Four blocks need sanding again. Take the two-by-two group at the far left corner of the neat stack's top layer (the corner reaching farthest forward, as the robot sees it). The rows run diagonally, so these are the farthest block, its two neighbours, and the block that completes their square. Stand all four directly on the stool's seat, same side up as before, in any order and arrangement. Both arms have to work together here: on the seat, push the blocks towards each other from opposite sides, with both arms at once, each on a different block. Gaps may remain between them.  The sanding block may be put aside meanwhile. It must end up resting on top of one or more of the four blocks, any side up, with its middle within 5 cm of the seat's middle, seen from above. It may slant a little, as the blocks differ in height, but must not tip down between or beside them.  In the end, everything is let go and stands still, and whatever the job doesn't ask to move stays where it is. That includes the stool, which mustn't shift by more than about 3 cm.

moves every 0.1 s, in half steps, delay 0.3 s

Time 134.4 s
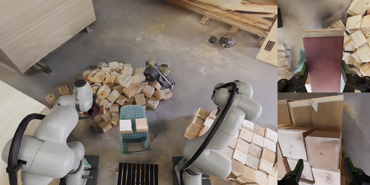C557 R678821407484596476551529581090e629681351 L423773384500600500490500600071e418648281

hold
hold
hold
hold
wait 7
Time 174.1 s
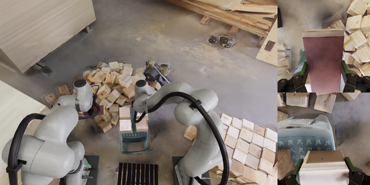C557 R511802405502600499600498509088e568661337 L423773384500600500490500600071e418648281

R483504506
R489502505
R496502502
hold
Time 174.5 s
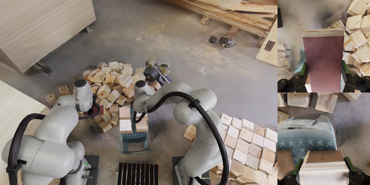C557 R509803406502600499600498509088e567662337 L423773384500600500490500600071e418648281

hold
hold
R500500498498500502514
hold
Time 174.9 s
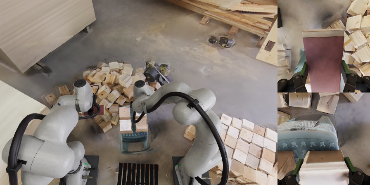C557 R509803406501600500600499510088e566663338 L423773384500600500490500600071e418648281

hold
hold
R500502496
R503504494
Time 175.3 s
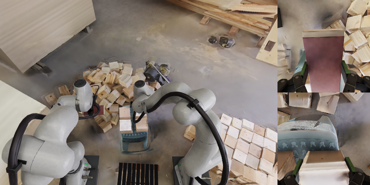C557 R508803406501600500600499510090e566663338 L423773384500600500490500600071e418648281

R503504494
R502504496
R502504496
R502502496
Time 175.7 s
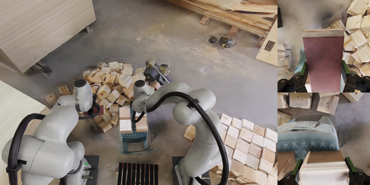C557 R508802406501600500600499509090e566663338 L423773384500600500490500600071e418648281

R500476496
R500450496
R500424496 L528502503
R501400494 L556504504
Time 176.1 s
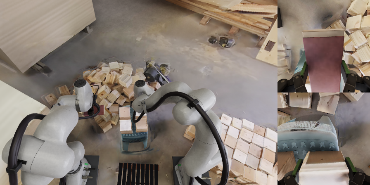C557 R509803406501600499600499509090e567662337 L423773384500600500490500600071e418648281

R509404489500510500500 L582506504500500502490
R520418480498520502500 L598508506
R531446473494536503500 L606510507500496502490
R540470466491546505500 L606512507
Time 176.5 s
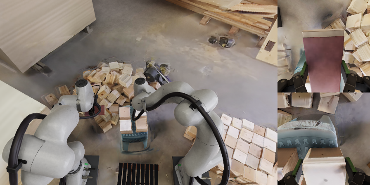C557 R508794407500600498600500509090e569660335 L427773385500600500492500600071e418648282

R546486463491554505500 L604512507500496502490
R546490461491558505500 L602512508
R546488461491560505500 L597512512
R544486462493560505500 L595512514503498506490
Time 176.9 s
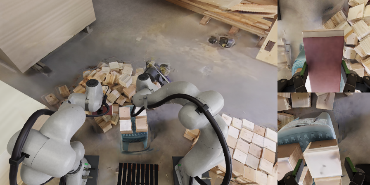C557 R511789404496600494600504491090e572656330 L442774385499600499491501600071e419648285

R546484464493560505500 L593512518503498506490
R546484464493560505500 L593514518
R548484465493560505500 L594514520
R548484465494560503500 L596514520502498502490
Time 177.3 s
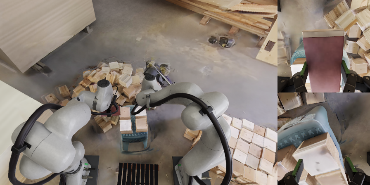C557 R517790400490599489593506464090e575655328 L456775384497600499491501600071e419648291

R550484465494560503500 L599514518
R548484467494560503500 L603514517
R548484467493560505500 L607514515500500498490
R548484467493560505500 L607514511
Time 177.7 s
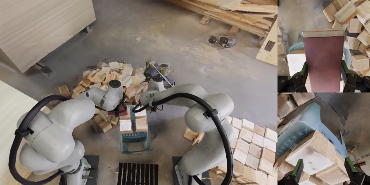C557 R522791395483598486579506439090e577652324 L469776386493600500490500600071e417647302

R545486468494560503500 L604524507
R541488470492560503500 L600532500494498497490
R535490471492560503500 L579550496
R531492475491560505500 L561562494e521542585
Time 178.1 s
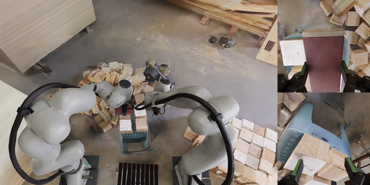C557 R527791392475596487559505420090e580651321 L482777389493600501491498600071e411650319

R527506473493556505500 L539560494e531532553
R527520471493552507500 L524552496
R515538473495542506500 L520536500508502503490
R504546478497530506500 L518526502510502501490
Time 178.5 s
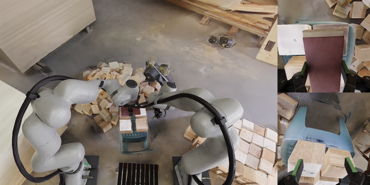C557 R531792388468594489535502406090e581650318 L490784388494600496489503599071e410654332

R491548487500518504500 L518520500508500501490e526502497
R489540493500510502500 L518514500508500501490e527500491
R486538499500508500500 L518510498508500501490
R484534502502506502500 L521504492506502499490
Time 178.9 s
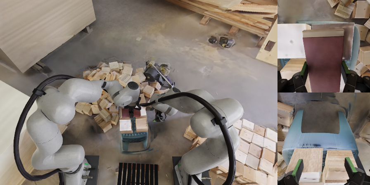C557 R532798385461592494517500401090e581650319 L490789389493600496490503599071e412657336

R481528506502506502500 L519498492
R481526506 L517498492
R483524508502504500500 L513498491e521492476
R483522508502504500500 L507498493e521490474
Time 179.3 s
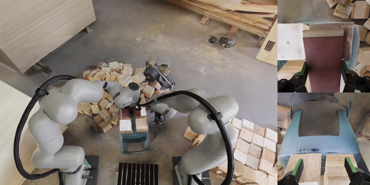C557 R531803384460591494513500401090e579652323 L491790389493600497490502600071e415657336

R483522508502504500500 L501496494
R483522506502504502500 L496494496
R487516507 L492496497
R491512507 L488500499
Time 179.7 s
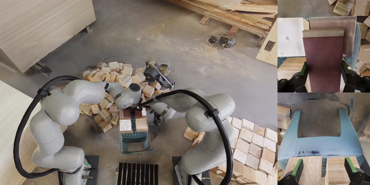C557 R530806384459591495511500401090e577653326 L494791389493600499490500599071e416657335

R493506509 L488502499
R493502509 L492504497
R493500509 L496502498
R495500508
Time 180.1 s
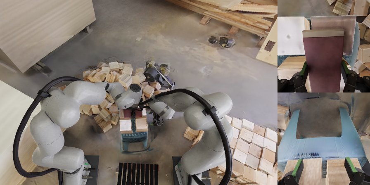C557 R529808383458590495510499400090e577654328 L493790388493600500489500599071e417656333

R495502506
R498502504
hold
hold
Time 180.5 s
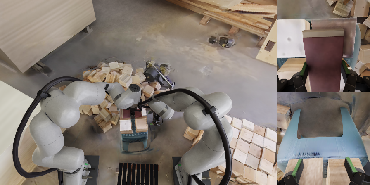C557 R529807384458591496510500400090e576654328 L493790388493600499490500600071e417656333

hold
hold
hold
hold
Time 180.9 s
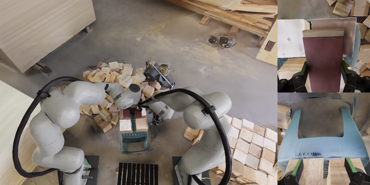C557 R528808385458591496510501400090e576655329 L493790388493600499490500600071e417656333

L500500500500498500520
L502500500500500500520
L502500500500500500520
L502500500500500500515
hold
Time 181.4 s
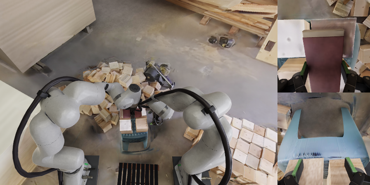C557 R528808385458591496510501400090e576655329 L492790388493600499490500600076e417656333

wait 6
L500478498
L500454498
L484440494500500496500
L467432493501500492500
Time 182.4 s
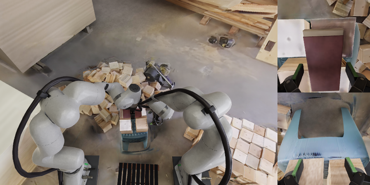C557 R528808385458591496510501400090e576655329 L493790388493600500490500600091e417655332

L435450485503500486500
L410472477506500483500
L394492471508500479500
L389504468510500479500
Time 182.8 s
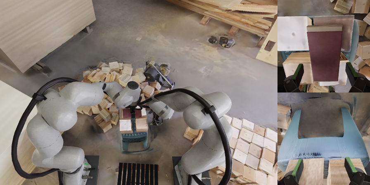C557 R528808385458591496510501400090e576655329 L493782388500600497490503599091e415652325

L388504470512500479500
L392500471512500479500
L398500473512500477500
L404500474513500475500
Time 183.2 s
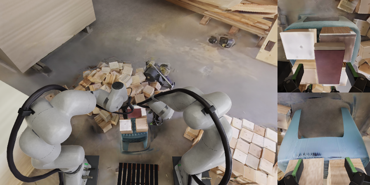C557 R528808385458591496510501400090e576655329 L480782383514599497490504599091e413648310

L420516474511502473500
L435532471509502473500
L464554478506502479500
L489572485504502484500
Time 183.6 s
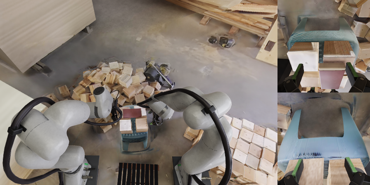C557 R528808385458591496510501400090e576655329 L464784380528596501489502599091e412646300

L515586491501502488500
L532598497499504490500
L540606502497504492500
L543602510497502492500
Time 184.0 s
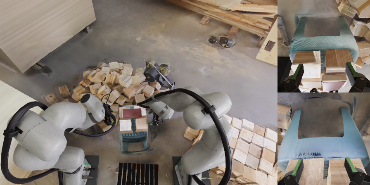C557 R528808385458591496510501400090e576655329 L458791377538592506489498599091e411646303

L539582514497502494500
R492500497 L541558516
R484500496 L543534514
R476500496 L543516516
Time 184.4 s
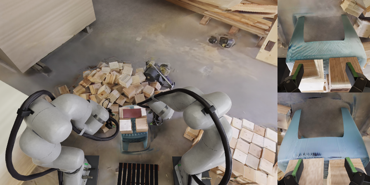C557 R528808385458591496510501400090e576655329 L461803376541591506489498599091e413649317

R468500497 L545508513
R462500496 L545506509
R462502496 L546508505
R464504496 L544510504
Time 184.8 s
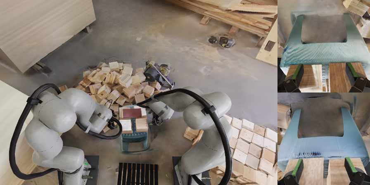C557 R527808384458590496510500401090e576655329 L464807378542590505490499599091e414652326

R468506499 L542512504
R472508499 L538512504
R472510499 L538512504
R468510499 L538512502
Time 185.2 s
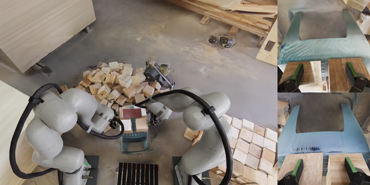C557 R523807384457590496510500401090e575655328 L468806378542590505492498600091e415653326

R464510498 L538512502
R468512497 L534510501
R470512497 L534510501
R470512497 L534510501
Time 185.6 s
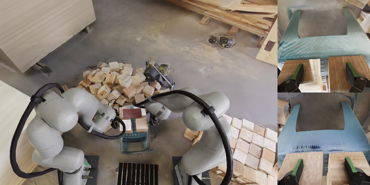C557 R522806384458591497510501400090e575655328 L470806378542591506491498600091e416653327

R470512497 L534510501
R470512497 L534510501
R470512497 L534510501
R472512497 L532510499
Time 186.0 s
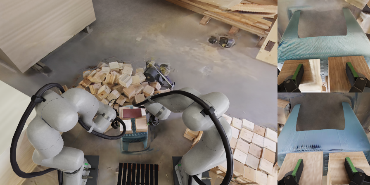C557 R522806384458591497510501400091e574655328 L470806379542591506491498600091e416653327

R480512498 L530510499
R488510499 L528508499
R496508500 L522506498
R500500500 L500500500500500500500
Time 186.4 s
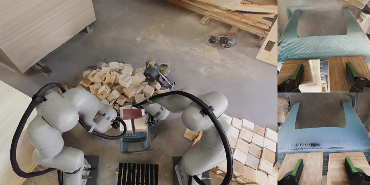C557 R519807383458591497510501401091e574655329 L471807379541591506490498599091e417654328

L500500500
L496498502
L496498502
R526494503 L470492499
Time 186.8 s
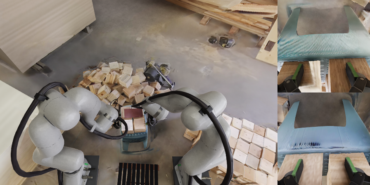C557 R518807383458591497510501400091e573655329 L473808379542591505490499599091e417654330

R552490505 L444488496
R570472507 L424470492
R588454509 L409452489
R594430506 L405426486
R593410497 L405406482
R586396489 L408396478
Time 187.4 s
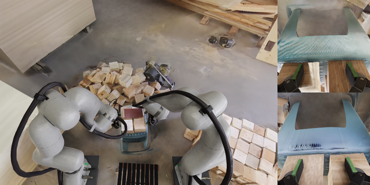C557 R521807385458590496508500400091e575655328 L470807379542591505489499599091e416653327

R582392482 L408394473
R569416477 L420422472
R559446476 L431450471
R549472475 L443476472
